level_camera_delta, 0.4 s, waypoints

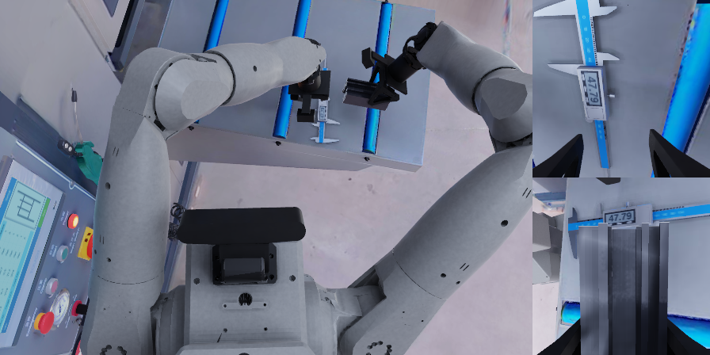R 293 1068 568, -49 85 -19, 11 28 96, 52. L 136 1091 568, 18 98 4, -98 17 12, 51. Camera 1170, 1 95 30, 100 -1 0

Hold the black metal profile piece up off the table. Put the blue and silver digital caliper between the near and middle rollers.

R338496513516497493459 L404429434520506520501
